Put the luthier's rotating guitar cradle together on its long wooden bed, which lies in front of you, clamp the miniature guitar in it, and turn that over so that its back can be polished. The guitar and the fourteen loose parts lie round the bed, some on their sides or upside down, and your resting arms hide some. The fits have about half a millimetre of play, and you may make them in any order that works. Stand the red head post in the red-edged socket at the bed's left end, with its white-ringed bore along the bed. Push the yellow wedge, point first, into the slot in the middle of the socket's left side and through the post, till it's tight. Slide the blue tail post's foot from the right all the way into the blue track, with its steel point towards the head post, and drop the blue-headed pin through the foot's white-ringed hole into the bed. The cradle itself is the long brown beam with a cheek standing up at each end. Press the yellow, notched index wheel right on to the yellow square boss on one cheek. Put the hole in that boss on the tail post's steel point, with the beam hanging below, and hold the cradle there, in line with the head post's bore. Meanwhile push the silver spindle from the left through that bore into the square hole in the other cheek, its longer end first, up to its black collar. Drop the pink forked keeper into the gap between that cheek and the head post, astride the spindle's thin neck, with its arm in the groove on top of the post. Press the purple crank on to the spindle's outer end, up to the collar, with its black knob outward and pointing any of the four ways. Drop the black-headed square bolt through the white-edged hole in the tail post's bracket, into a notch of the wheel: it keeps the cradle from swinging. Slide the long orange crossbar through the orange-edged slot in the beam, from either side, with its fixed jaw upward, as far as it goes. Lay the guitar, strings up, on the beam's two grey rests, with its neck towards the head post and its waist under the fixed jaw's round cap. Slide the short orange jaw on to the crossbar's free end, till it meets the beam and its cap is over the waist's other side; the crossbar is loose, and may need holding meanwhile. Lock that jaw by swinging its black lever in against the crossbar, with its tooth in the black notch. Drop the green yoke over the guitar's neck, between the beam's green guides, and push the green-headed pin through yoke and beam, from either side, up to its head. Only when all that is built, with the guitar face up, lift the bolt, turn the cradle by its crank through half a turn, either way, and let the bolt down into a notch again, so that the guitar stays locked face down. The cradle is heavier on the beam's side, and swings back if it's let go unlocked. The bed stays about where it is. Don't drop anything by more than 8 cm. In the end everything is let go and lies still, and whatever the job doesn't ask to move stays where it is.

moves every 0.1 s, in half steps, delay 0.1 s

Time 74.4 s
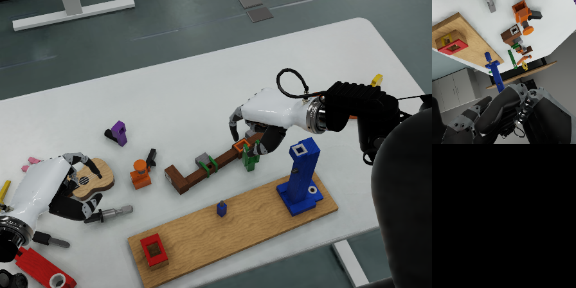C554 R510666373438570466439484578028e613617344 L449668355583546532483466592032e417613253

R525480506498510508500 L521508507498508506500
R526482504496510505500 L523508505499510504500
R524480503496508505500 L522508505499510504500
R525480506498508508500 L522508505500508506500
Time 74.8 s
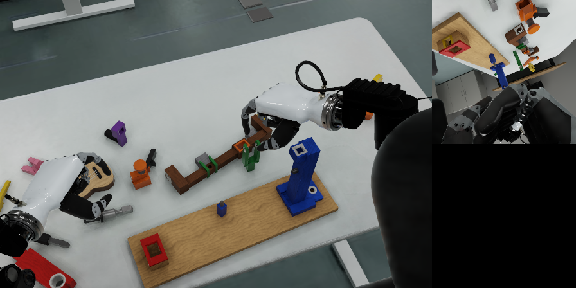C554 R514662374433567468444483581029e618616342 L453670355583549526490467594032e417614256

R520486504498506506500 L515506505501506504500
R520490502499506504500e517482493 L517506505499506504500
R523486501498508506500e520480490 L519510506498508506500
R526482504498510506500 L521510507500510506500
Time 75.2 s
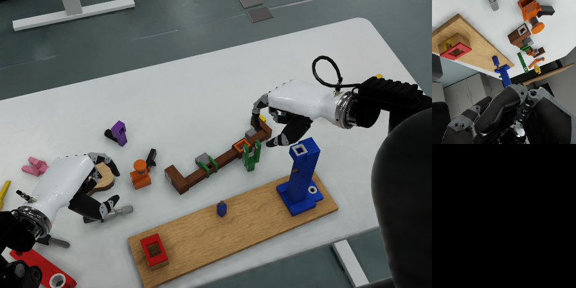C554 R518659374428563470449482584029e623614340 L456672356582553522496467594032e417615258

R529484503498512506500 L521512507499510508500
R527482502498512508500 L523512505498510508500
R527484500496510507500 L523510507498510506500
R520490502497508503500 L517506505499506504500
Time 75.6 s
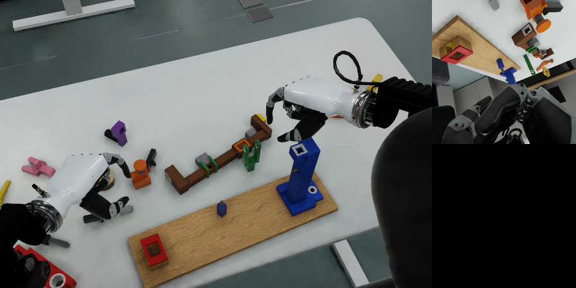C554 R524655374423558475457482589029e628612337 L460675357580558515505468595032e417616261

R523492507499506504500 L515508505499506504500
R525492508498504506500 L518510504500508506500
R530492512498506506500e524484483 L520510504500508506500
R530492512498508508500e523484482 L520510504498508506500
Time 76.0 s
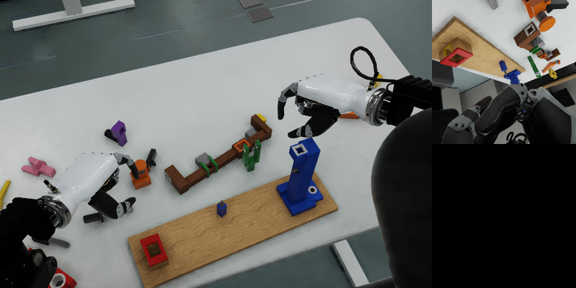C554 R528654376420556476461482590029e632612335 L463677357578561512510469595032e418617263

R530488512500506506500 L520510504498508506500
R529492509500506506500 L519510506498508506500
R530494510498506506500 L519510506498508506500
R525496508498504506500 L515508505501508504500
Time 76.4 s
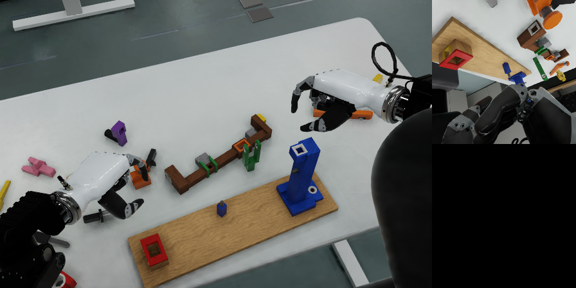C554 R534652378416551479466481592029e636610331 L467679358576565506517471594032e418618266

R524496510498506506500 L515508505499508504500
R525498512498506506500 L518510504498508506500
R527498513498504506500 L520510504500508506500
R531500516498506506500 L520510504498508506500
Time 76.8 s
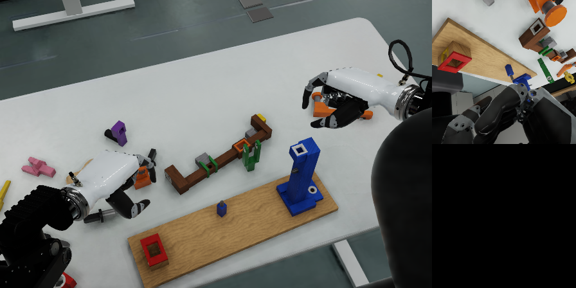C554 R538652379414548481469481593029e639610329 L469681358574568502523473593032e419619269

R531500516498506508500 L518510504498508506500
R531498516498506508500 L520510504498508506500
R531498516498506506500 L520512504498508506500
R525498512499506504500 L517508505499506504500
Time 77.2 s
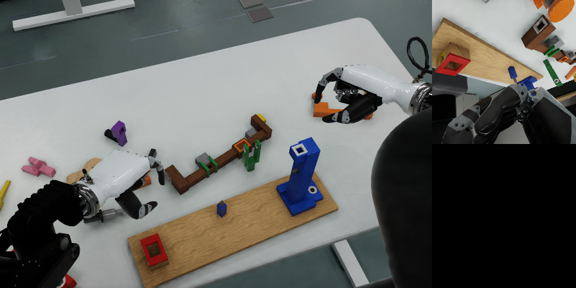C554 R544652382411543483473481594029e642610325 L473684358571571497529475592032e420620271

R525502512498506506500 L516508503499506504500
R527502513498508508500 L518510504498508506500
R531504514498508506500 L520508504498508506500
R530506512498508506500 L520508504500508506500
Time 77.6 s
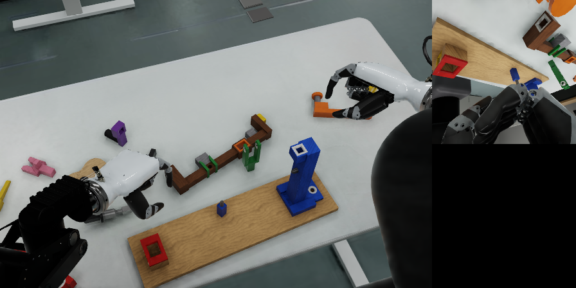C554 R549651385408538487478480596029e645609323 L476686359567573492535478591032e421620275

R532506512498508508500 L520510504500508506500
R532506512496508507500 L520510504498508506500
R532506512496508505500 L520508504498508506500
R526504510499506504500 L518506504498508506500
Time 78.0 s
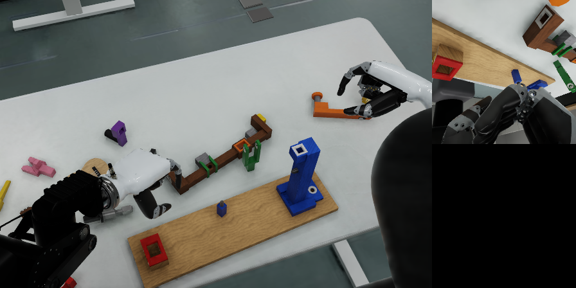C554 R554652387406533490483481597029e647609320 L479688359564576488540480589032e422621278

R526508510498506506500 L517506505498508506500
R529510509498508506500 L517506505498508506500
R530512510498510506500 L520506504498508506500
R529512507500508506500 L520506504498508506500
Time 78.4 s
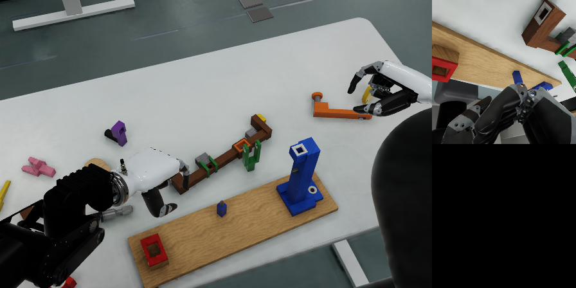C554 R560653389404528495490481598029e648609318 L482690360559579483546484587032e424621281

R531514508498508506500 L519508506500508506500
R530514510498508506500 L519508506500508506500
R530510510500508506500 L520508504498508506500
R525510506498506506500 L518504504499508504500
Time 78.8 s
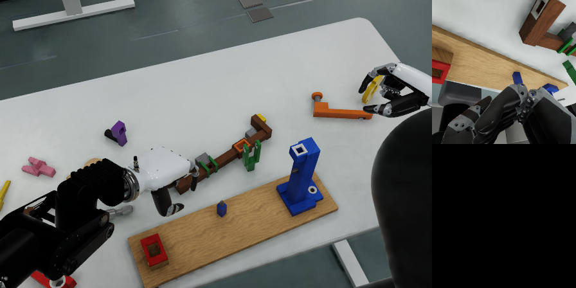C554 R566655391403523500495481598029e649610317 L486691360555581479551487585032e426621285

R525512506499506504500 L517502505499508504500
R527514507501508504500 L517504507498508506500
R529516507500508506500 L518504508498508506500
R530516505498508506500 L519504506498508506500
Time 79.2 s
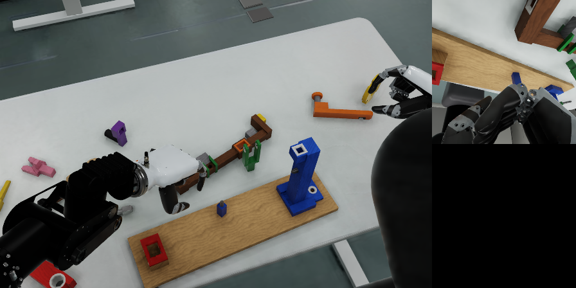C554 R571657392402519504500481598029e650610316 L488692361551583476556490582032e428621288

R530516505499508504500 L517502505500510506500
R528516505501508504500 L517502505501510504500
R527516507500508506500 L517502507499508504500
R523514505499506504500 L517504505498508506500
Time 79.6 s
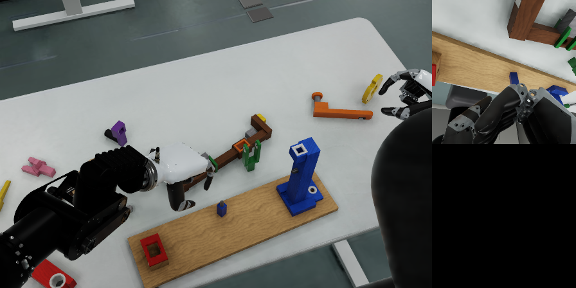C554 R576660393402516509506481598029e650611315 L491693362547584473561492579032e430621291

R514510502 L511500504
R514504502501502503500 L511502504499504502500
R518502504501504504500 L511506504499504502500
R520502504499506504500 L514508502499506504500
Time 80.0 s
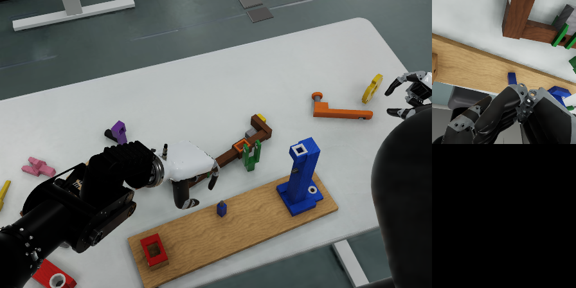C554 R579661394401513511509481598029e650612315 L493694363544585471563494577032e432621294

R518500504501504504500 L512506502499506504500
R516500503501504503500 L512504502499506502500
R516502503499504502500 L512504502499504502500
R514500502501504503500 L510504503499504504500
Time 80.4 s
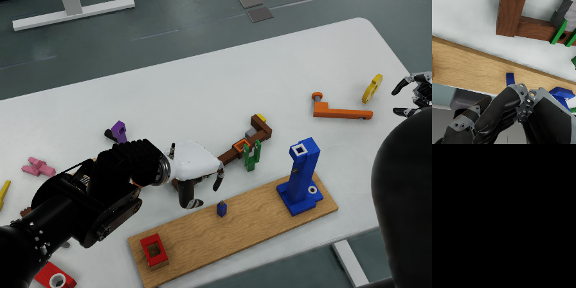C554 R582661394402510514512481597029e651612314 L495695363541586468566496575032e434622296

R511500504 L510504503
R511500504499502502500 L510502503499504502500
R511500504 L508504501
R512500502501502503500e505508491 L508504502499504502500
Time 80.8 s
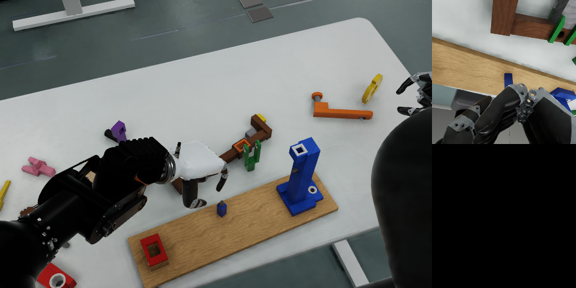C554 R584661395402509516514481597029e651612314 L496696363539586467568498574032e436622297

R512498502501504503500e505510491 L508504502
R513510498 L508502502499504502500
R510506501499502502500 L508504501
R511500504499502504500 L508504501499504502500
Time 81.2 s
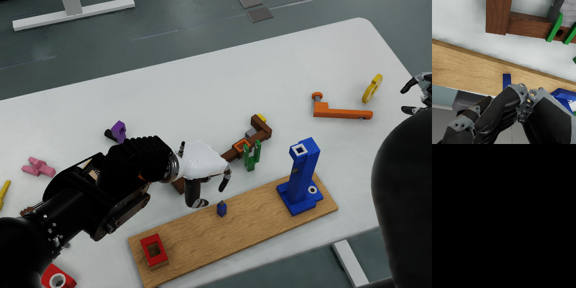C554 R586661395402507518516480597029e652613312 L497697363537586466569499572032e437622299

R510500501499502504500 L508504502
R510500501 L508504502499504502500
R508500502 L506502500
L504500501
